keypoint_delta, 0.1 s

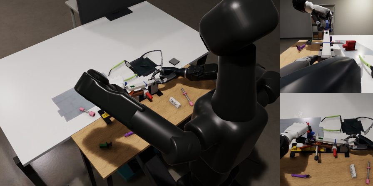R 79 972 979, -81 0 -58, -58 0 81, 36, tips -31 81 170, -32 138 177, -33 99 117, -52 101 114, -69 103 109. L -77 918 872, 16 87 46, -35 -39 85, 20, tips -7 90 172, -7 133 184, 6 98 122, 25 101 123, 44 103 122. Camera 1054, 0 74 68, 100 0 0

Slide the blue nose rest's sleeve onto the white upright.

R498502499481498528523498469t500500500i500500500m500500500 L514506507513508480499492513
